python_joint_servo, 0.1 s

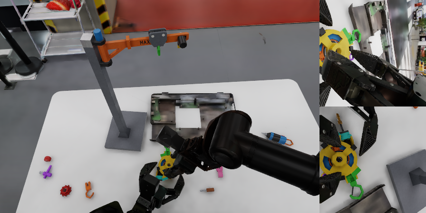R joints -61 -33 74 -103 -68 65 -6, 428 3 57, 20 40 -89, 89 -45 0, 51. L joints -13 38 -61 -107 37 8 32, 432 2 28, 81 -42 -41, -46 -89 0, 95. Camera 144 -2 845, 56 5 -82, 1 -100 -5
right.servo_j([-1.066, -0.570, 1.284, -1.803, -1.181, 1.138, -0.113])
right.gripper.move(0.051)
left.servo_j([-0.226, 0.660, -1.070, -1.865, 0.647, 0.141, 0.556])
left.gripper.move(0.095)

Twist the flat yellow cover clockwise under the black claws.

right.servo_j([-1.060, -0.561, 1.292, -1.791, -1.169, 1.128, -0.110])
right.gripper.move(0.010)
left.servo_j([-0.235, 0.649, -1.067, -1.848, 0.648, 0.140, 0.550])
